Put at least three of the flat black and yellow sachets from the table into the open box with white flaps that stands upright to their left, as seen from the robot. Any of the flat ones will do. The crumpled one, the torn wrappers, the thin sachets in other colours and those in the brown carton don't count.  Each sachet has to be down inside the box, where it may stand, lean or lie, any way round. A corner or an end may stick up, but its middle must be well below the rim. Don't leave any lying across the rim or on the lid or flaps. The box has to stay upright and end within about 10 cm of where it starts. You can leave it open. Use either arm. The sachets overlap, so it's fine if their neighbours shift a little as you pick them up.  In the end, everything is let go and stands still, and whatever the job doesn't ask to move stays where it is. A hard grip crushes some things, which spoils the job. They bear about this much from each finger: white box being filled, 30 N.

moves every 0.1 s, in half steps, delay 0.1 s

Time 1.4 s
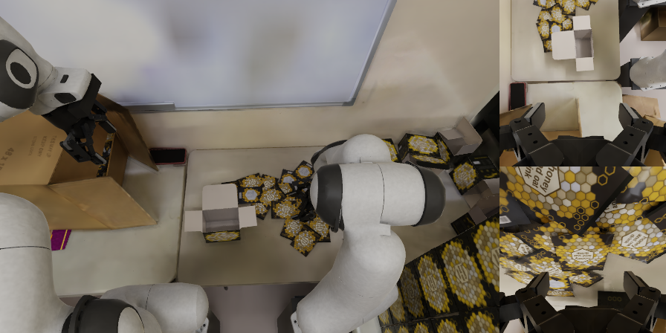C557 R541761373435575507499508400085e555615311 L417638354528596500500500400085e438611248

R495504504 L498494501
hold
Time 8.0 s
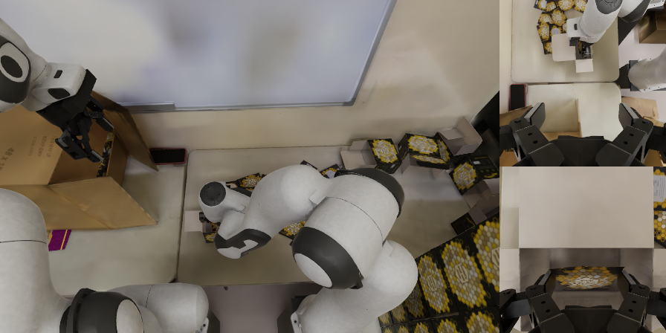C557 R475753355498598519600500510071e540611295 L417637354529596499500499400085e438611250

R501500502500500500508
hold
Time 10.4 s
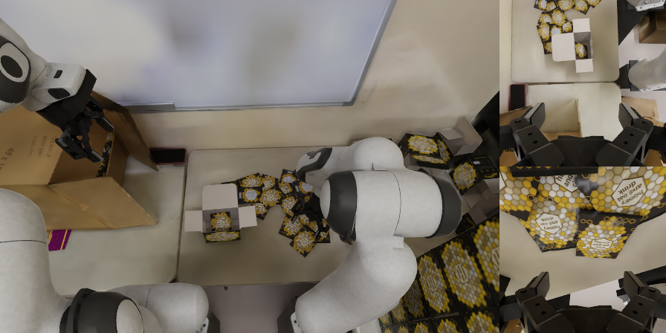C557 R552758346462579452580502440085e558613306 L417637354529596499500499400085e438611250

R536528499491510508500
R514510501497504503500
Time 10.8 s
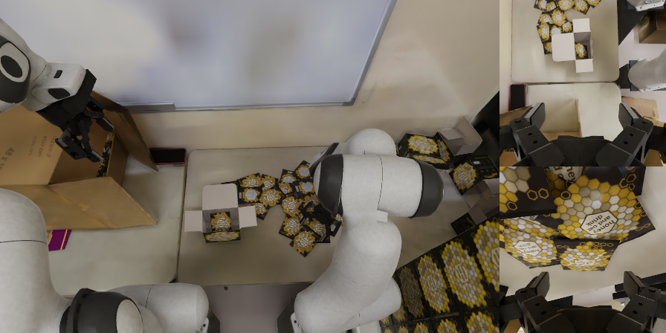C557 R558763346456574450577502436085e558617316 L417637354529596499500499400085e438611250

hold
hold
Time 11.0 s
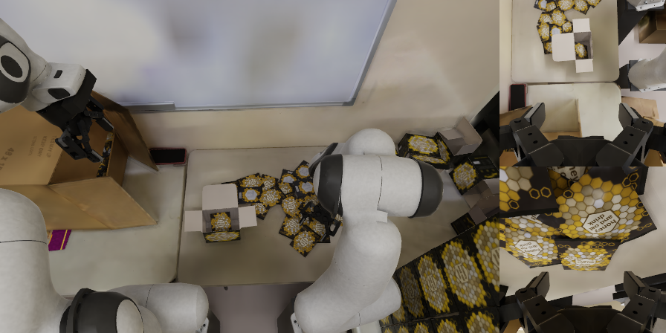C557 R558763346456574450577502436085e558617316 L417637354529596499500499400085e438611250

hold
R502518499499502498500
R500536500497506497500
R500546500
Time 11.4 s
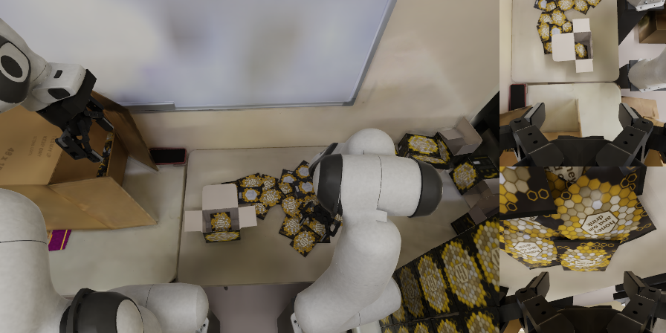C557 R558765346456574450576501435085e558618317 L417637354529596499500499400085e438611250

R500540503
R498526504
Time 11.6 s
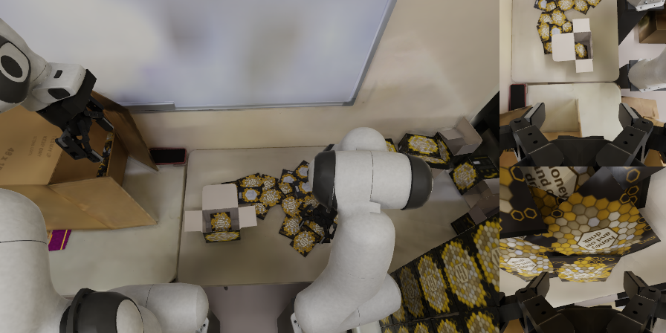C557 R558769345456574450575500434085e557620321 L417637354529596499500499400085e438611250

R500520503
R500514500
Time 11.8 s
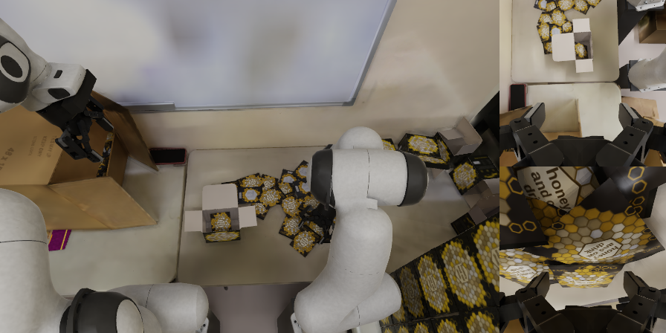C557 R558771346455574450575500434085e556622323 L417637354529596499500499400085e438611250

R501506502
R501502502500500500472
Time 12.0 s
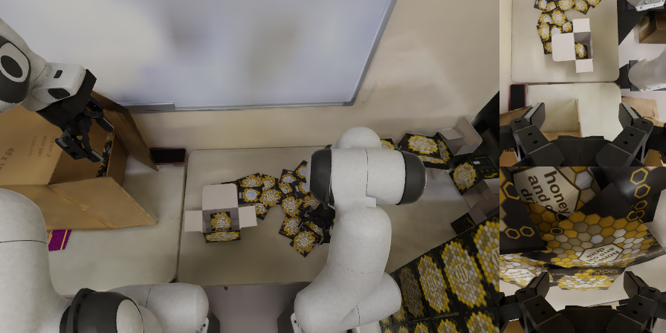C557 R558772346455574450575500434085e556622324 L417637354529596499500499400085e438611250

R501502502500500500472
R500502500500500500476
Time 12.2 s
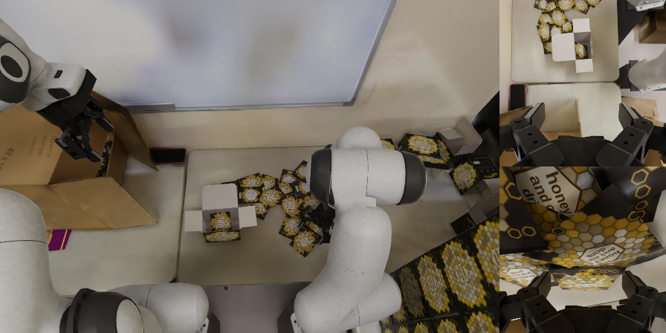C557 R558772346455574450575501434078e556622324 L417637354529596499500499400085e438611250

R502506496499500498485
R502506496499500498486
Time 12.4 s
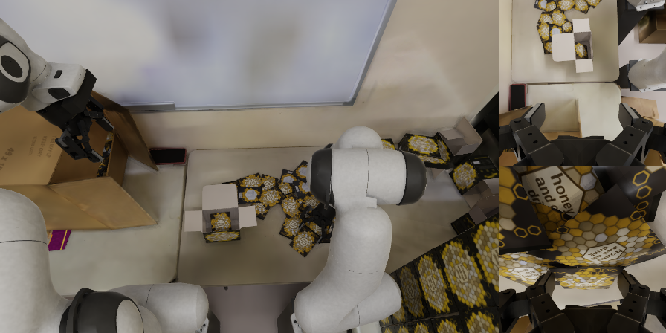C557 R558771346455574450575501434071e556622324 L417637354529596499500499400085e438611250

R502506496499500498486
R502506496499500498487
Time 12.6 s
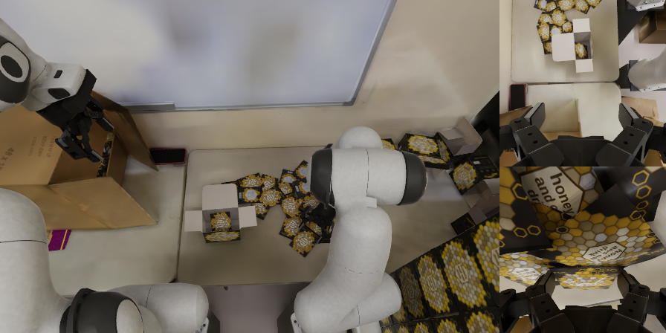C557 R558772346455574450575501433071e556622324 L417637354529596499500499400085e438611250

R502506496
R502506496
R502506496
R502506496
R502506496
R500482497
R497456500
R473426504506492495490
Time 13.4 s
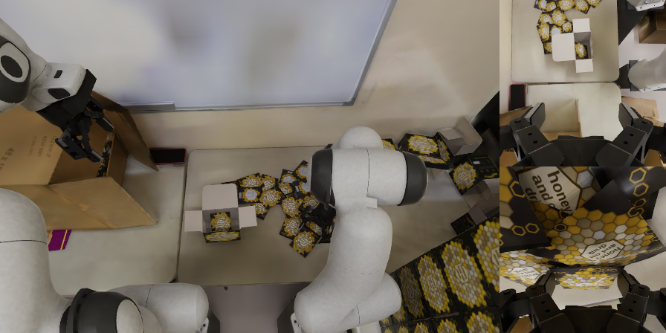C557 R558770346455574450575500433071e557621322 L417637354529596499500499400085e438611250

R451414506514486491490
R422422502519480485490
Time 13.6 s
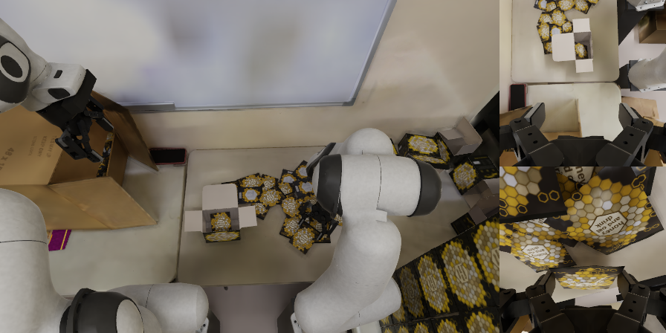C557 R555762347458576451577501436071e558616313 L417637354529596499500499400085e438611250

R413430501522476482490
R410434504525476483490
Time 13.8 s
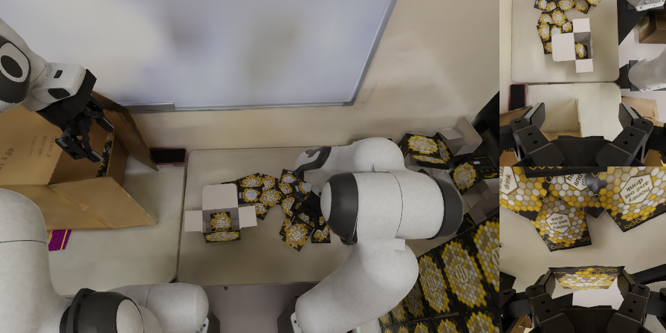C557 R546753348467582454582501443071e559611300 L417637354529596499500499400085e438611250

R411430505523476484490
R414432505524476485490
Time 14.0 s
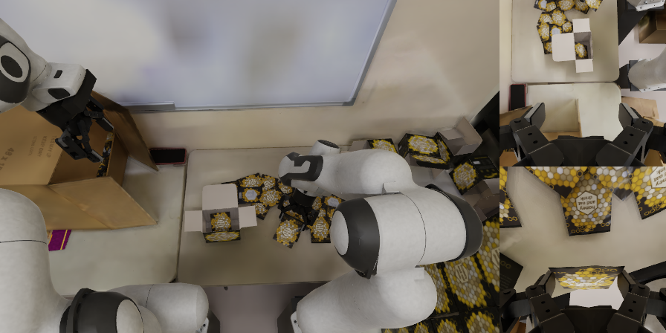C557 R536746348476588459587501451071e560608289 L417637354529596499500499400085e438611250

R411432508526476487490
R405440507528474487490
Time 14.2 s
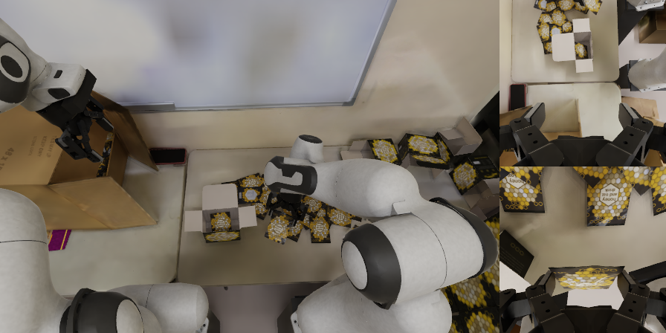C557 R526739349484592465592501460071e562607281 L417637354529596499500499400085e438611250

R404446509530474489490
R398458511531472490490
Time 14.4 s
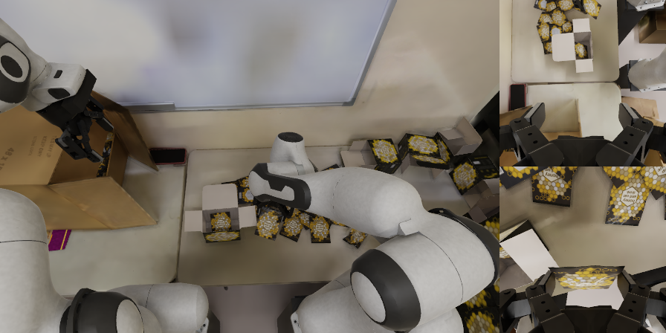C557 R516733350491596474595501470071e563607275 L417637354529596499500499400085e438611250

R395464513532472492490
R392478513533472493490
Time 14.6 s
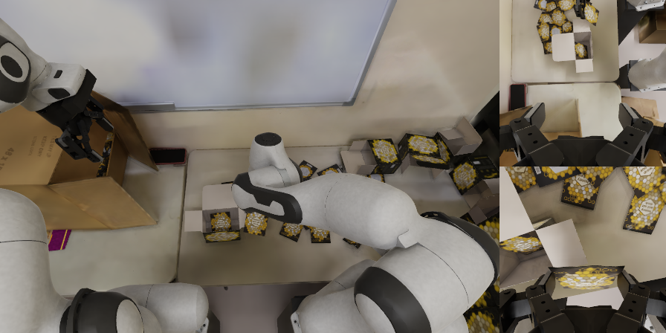C557 R505728351496599485598501481071e562607273 L417637354529596499500499400085e438611250

R389486513535470495490
R399498512530474496490
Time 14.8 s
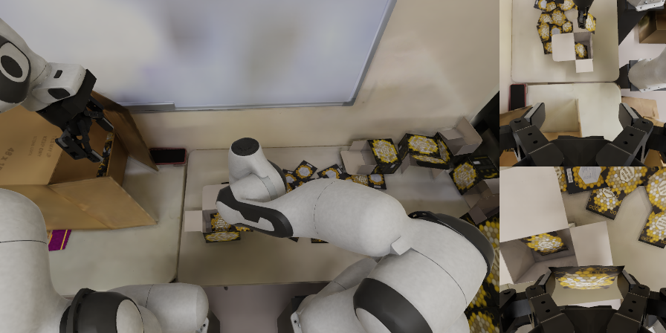C557 R493726352499600498600501492071e560607273 L417637354529596499500499400085e438611250

R410502514527478499490
R439502514520484499490
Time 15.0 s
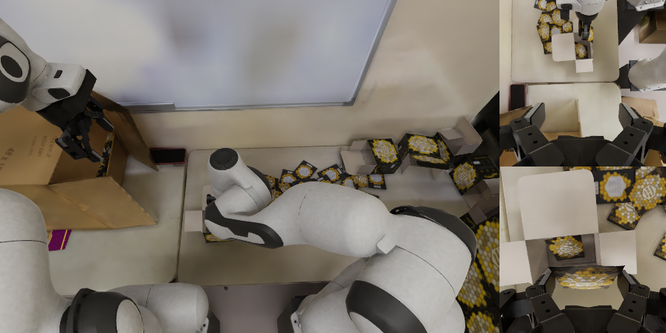C557 R482726353500600508600500502071e557607274 L417637354529596499500499400085e438611250

R458502508513490500490
R483500504507496499490
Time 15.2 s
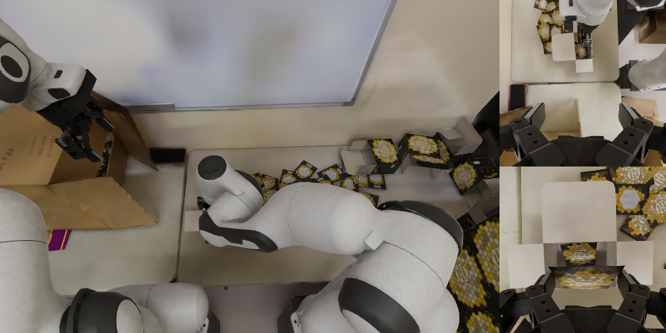C557 R477726354499599515600500508071e554607276 L417637354529596499500499400085e438611250

R494500505
hold
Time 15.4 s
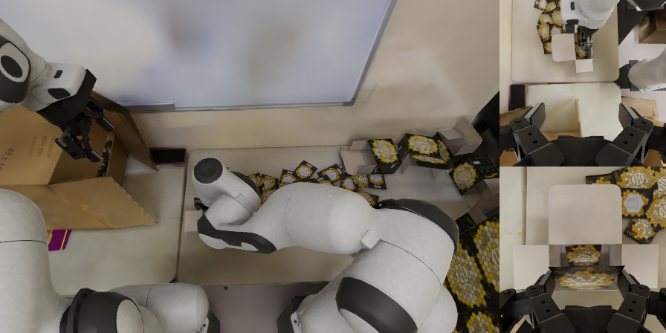C557 R475726354499599517600500509071e554607277 L417637354529596499500499400085e438611250

hold
hold
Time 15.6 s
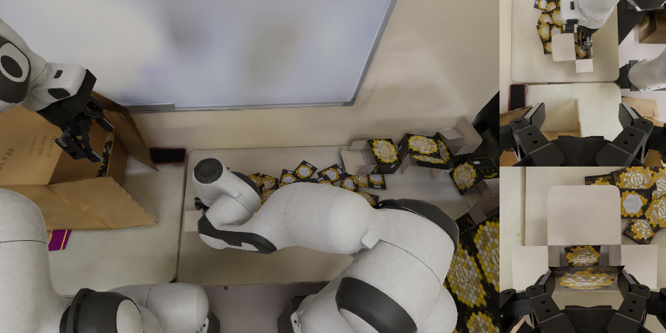C557 R475726354499599517600500509071e554607277 L417637354529596499500499400085e438611250

hold
R500518500497498500490
R498536501
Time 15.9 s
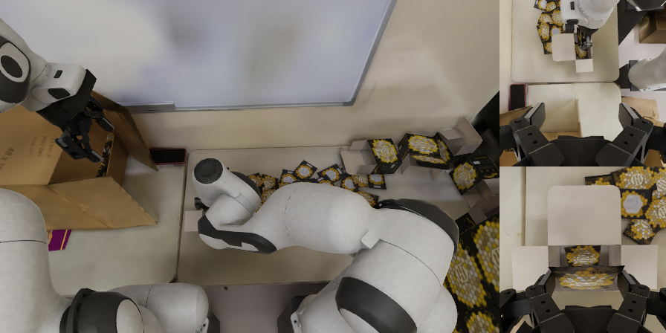C557 R475727354499599517600499509071e553607277 L417637354529596499500499400085e438611250

R500560503
R500568503
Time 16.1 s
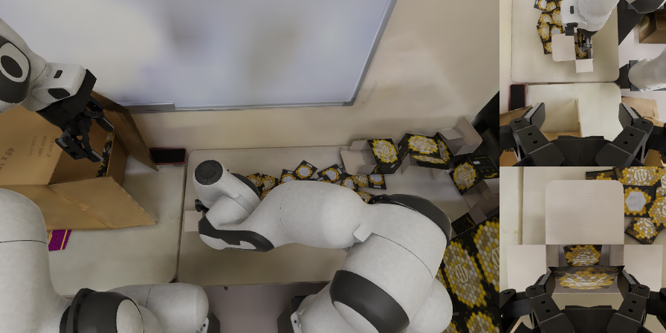C557 R475731354499599516600499510071e551607280 L417637354529596499500499400085e438611250

R500570500
R498566501
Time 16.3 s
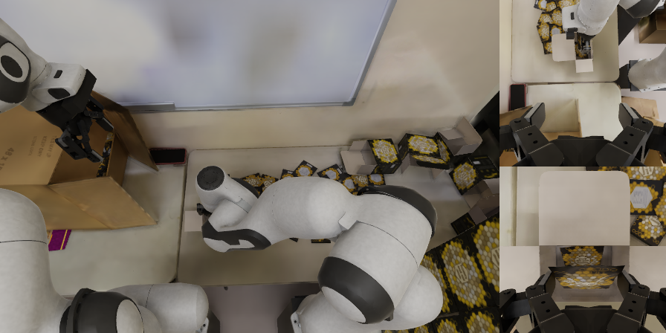C557 R475739354499599515600499510071e548608285 L417637354529596499500499400085e438611250

R500556503
R500548503
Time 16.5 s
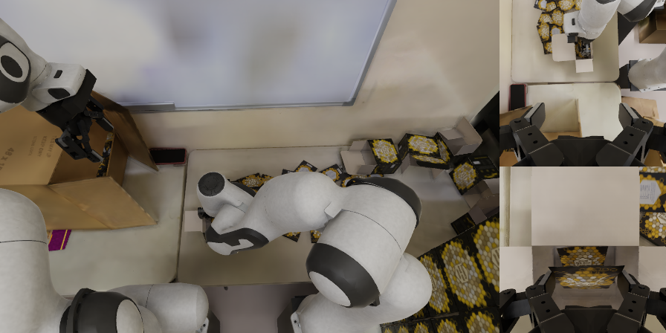C557 R475746354499599515600500510071e544609289 L417637354529596499500499400085e438611250

R498536501
R500528503
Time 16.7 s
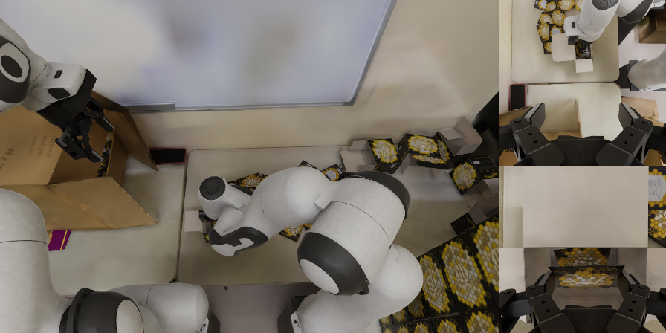C557 R475750354499599515600500510071e542610293 L417637354529596499500499400085e438611250

R501514504498500501514
R501504504498500501509
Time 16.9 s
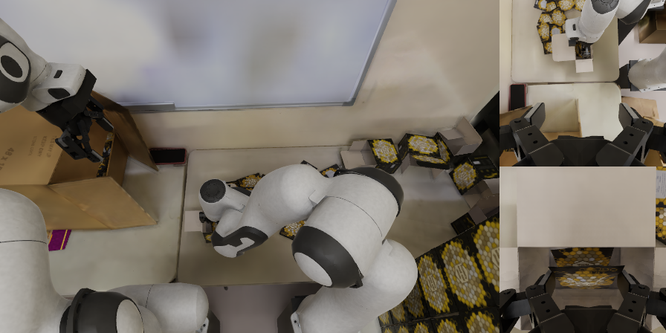C557 R475753354499599515600500510071e540611295 L417637354529596499500499400085e438611250

R498500501500500500509
R499500498500502500507
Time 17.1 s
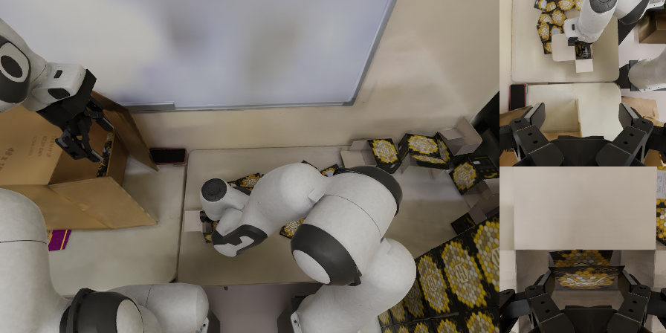C557 R475753355498599515599500510076e540611296 L417637354529596499500499400085e438611250

hold
hold
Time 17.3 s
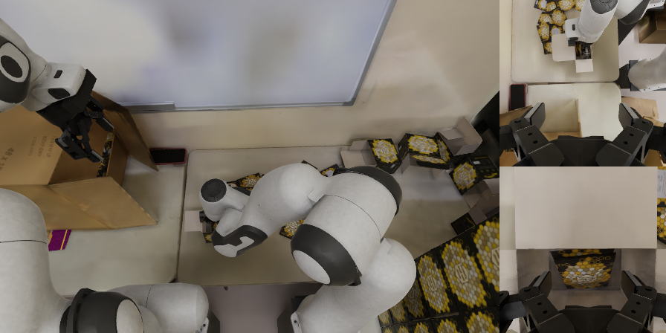C557 R475753355498599515600500509080e540611296 L417637354529596499500499400085e438611250

hold
R500476500
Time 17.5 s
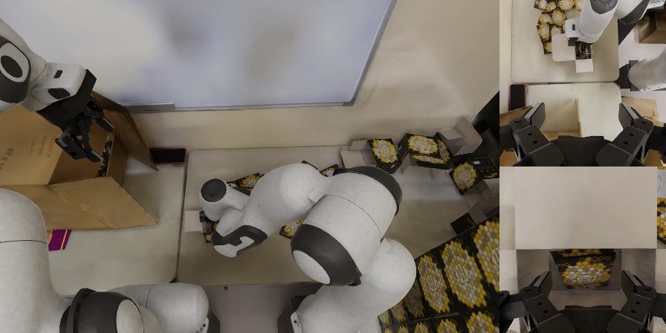C557 R475753354498599515600500509080e540611296 L417637354529596499500499400085e438611250

R500454500
R510426502499500498506
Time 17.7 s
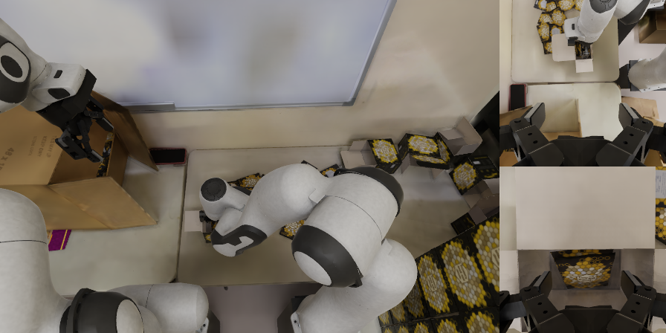C557 R475751355498599515600500509080e541611294 L417637354529596499500499400085e438611250

R520418502496502498506
R562444516483512498500
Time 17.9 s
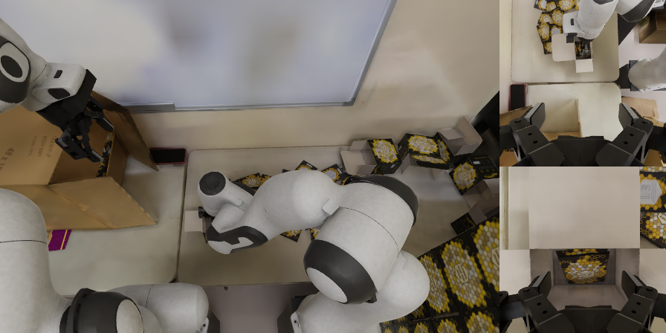C557 R476743355499599515600500509083e545609288 L417637354529596499500499400085e438611250

R598470529472520497500
R618492541467522498500
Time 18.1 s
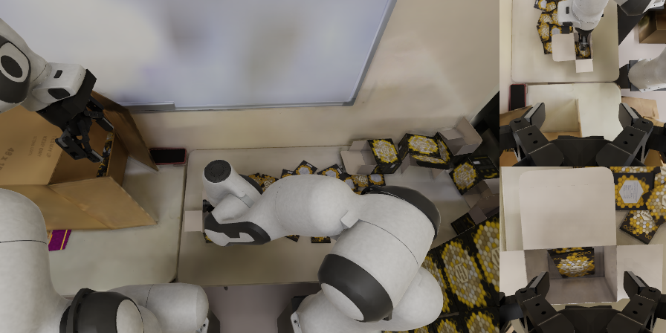C557 R484738357500600507600499503085e550608284 L417637354529596499500499400085e438611250

R608490538470522501500
R602498530470522504500
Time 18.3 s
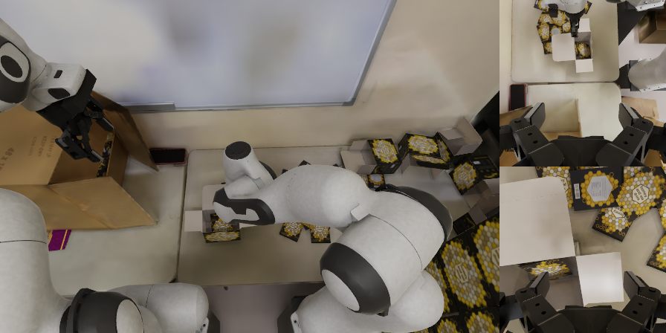C557 R496737362501600495600499494085e552608285 L417637354529596499500499400085e438611250

R606506532470520504500
R607520537470520504500
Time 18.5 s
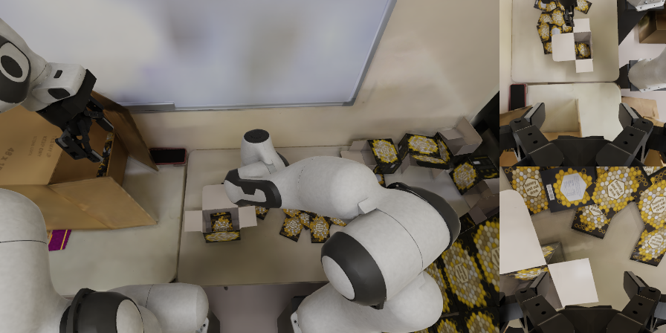C557 R508737364499599484599499486085e553608287 L417637354529596499500499400085e438611250

R602528536470520504500
R596536535472520507500
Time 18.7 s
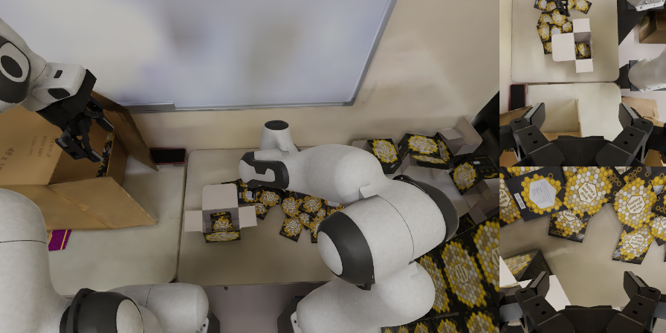C557 R520740368496596474598498478085e553609293 L417637354529596499500499400085e438611250

R597542537472520507500
R596548535474518509500
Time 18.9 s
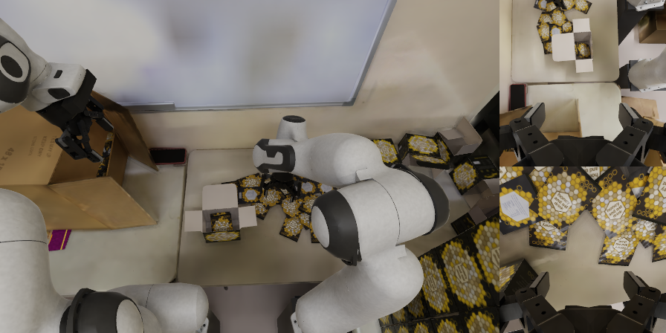C557 R530744372491593464596498470085e553611302 L417637354529596499500499400085e438611250

R593550535474518509500
R593550535475520510500
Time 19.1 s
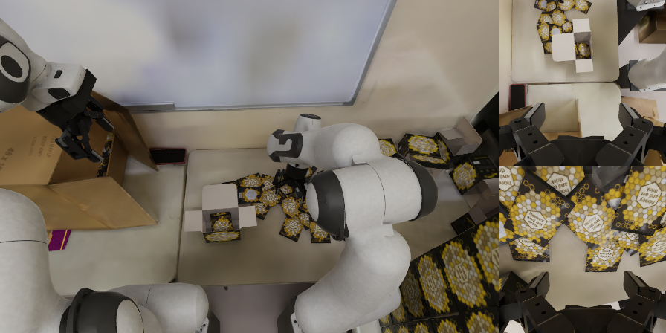C557 R541749375486589456593497464085e553615312 L417637354529596499500499400085e438611250

R594550537473518511500
R585544534477516513500
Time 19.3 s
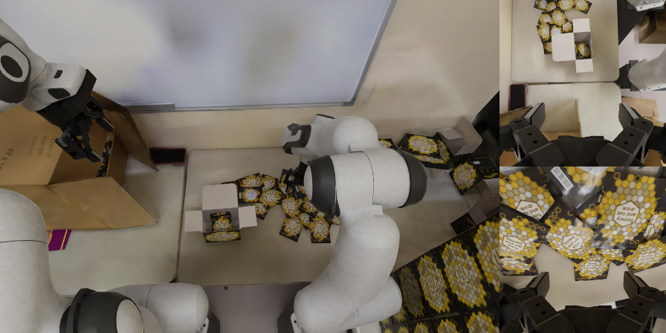C557 R551755378479584449590497457085e555621322 L417637354529596499500499400085e438611250

R575540532480516511500
R550524524488512507500
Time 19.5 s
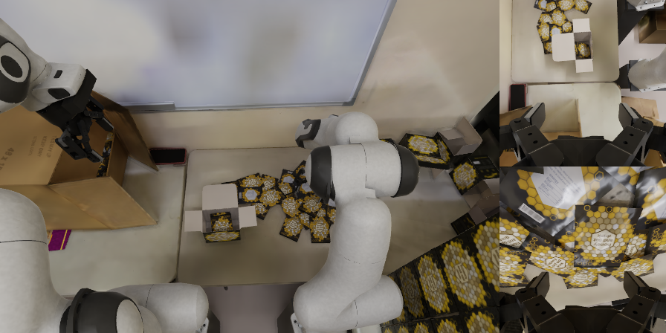C557 R561760381472578444588497452085e558628331 L417637354529596499500499400085e438611250

R535516518489506506500
R512506508494502502500
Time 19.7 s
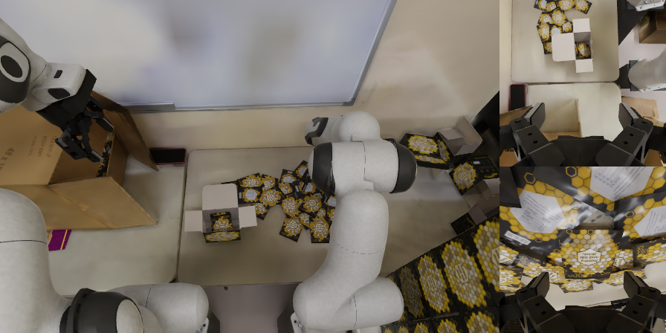C557 R566763383468575442586497449085e561633336 L417637354529596499500499400085e438611250

R503502503
R498496501
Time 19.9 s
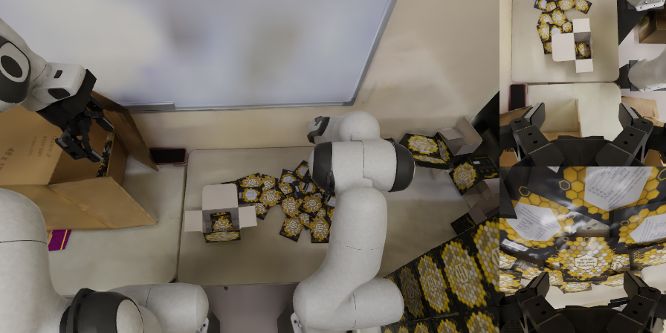C557 R567764384467574441586497448085e562635338 L417637354529596499500499400085e438611250

R498496501
hold
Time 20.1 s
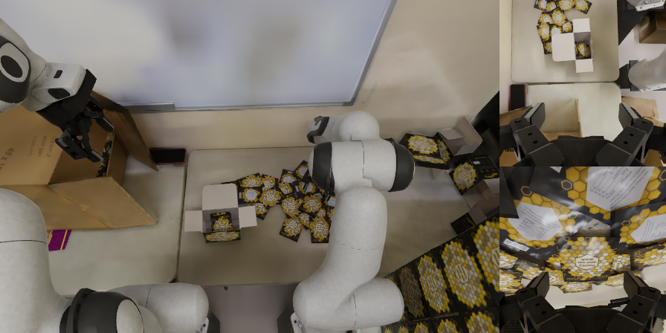C557 R567764384467574441586497448085e561635338 L417637354529596499500499400085e438611250

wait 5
R502518499501502502500
R503536495
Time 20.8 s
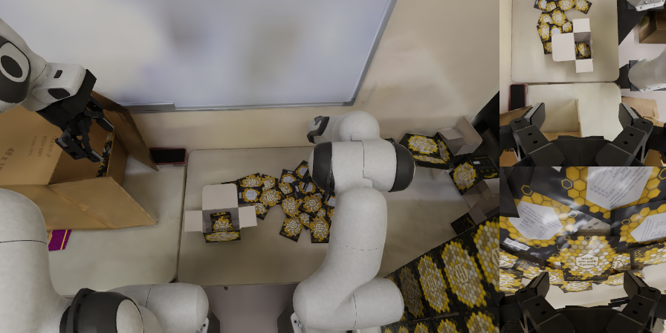C557 R567764384467574441585497448085e561635338 L417637354529596499500499400085e438611250

R505546496
R501540502
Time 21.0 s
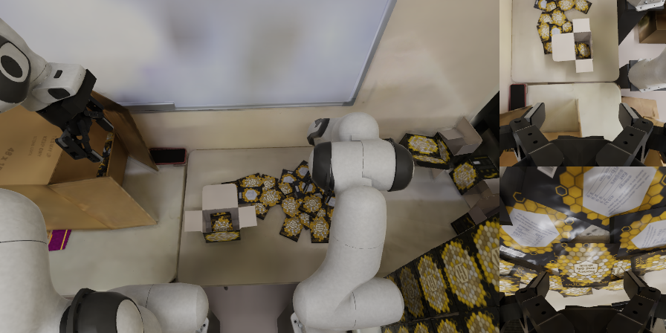C557 R567768383466574442585497447085e562636339 L417637354529596499500499400085e438611250

R498526507
R499520506
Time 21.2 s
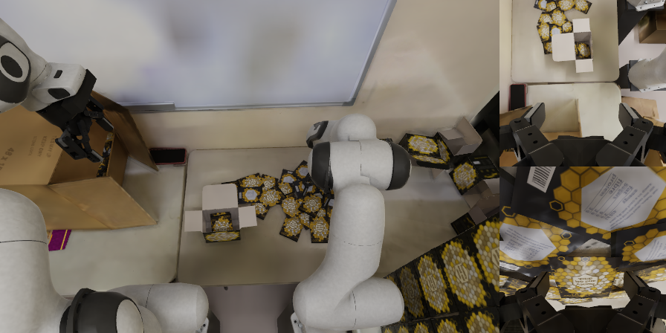C557 R567771383466574442585497447085e562638341 L417637354529596499500499400085e438611250

R501514502
R501510502
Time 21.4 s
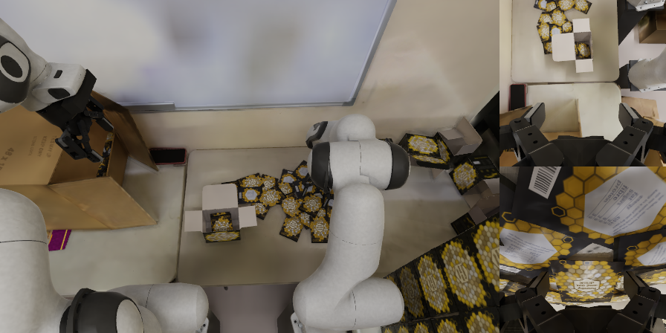C557 R567772384466574442585498447085e562639341 L417637354529596499500499400085e438611250

R501508502503500500472
R501506502503500500472
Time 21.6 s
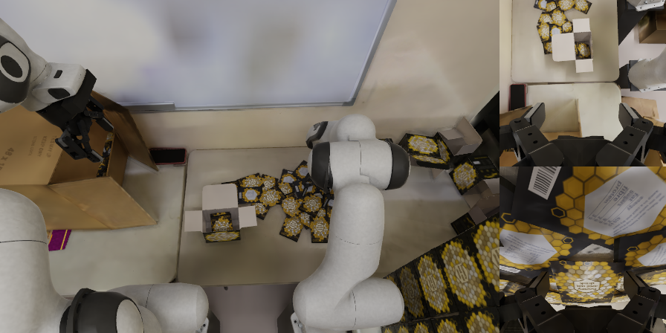C557 R567772384466574442585498447084e562639341 L417637354529596499500499400085e438611250

R503506500500500500475
R505510496499500498484
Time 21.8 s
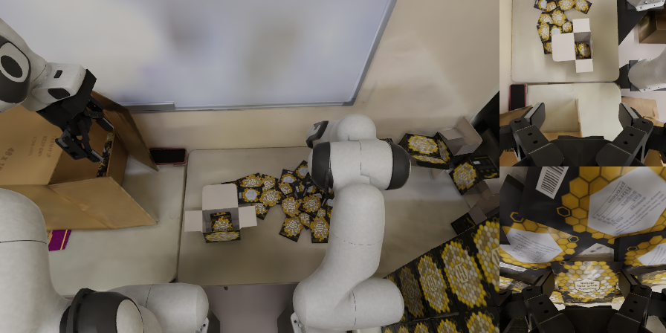C557 R567771384465574443585499447073e562639341 L417637354529596499500499400085e438611250

R502512496499500498486
R503512497499500498486
